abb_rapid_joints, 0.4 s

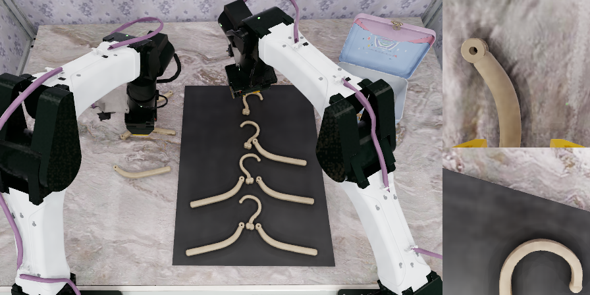R joints 30 146 137 -69 4 13, 476 -50 53, 20 4 -98, 27 -96 2, 29. L joints -19 127 99 -65 -14 -115, 402 207 34, 2 26 -97, 99 9 4, 29. Camera 1 -1 704, 44 2 -90, 0 -100 -2
T_ROB_R: MoveAbsJ [29.5,146.4,137.3,-68.9,3.7,13.4], vmax, fine, tool0;
T_ROB_R: g_MoveTo 28.5;
T_ROB_L: MoveAbsJ [-18.9,127.1,98.9,-64.8,-14.0,-115.2], vmax, fine, tool0;
T_ROB_L: g_MoveTo 29.3;

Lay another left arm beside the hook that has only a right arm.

T_ROB_R: MoveAbsJ [29.6,149.2,138.6,-69.6,1.9,12.6], vmax, fine, tool0;
T_ROB_R: g_MoveTo 28.8;
T_ROB_L: g_MoveTo 29.9;
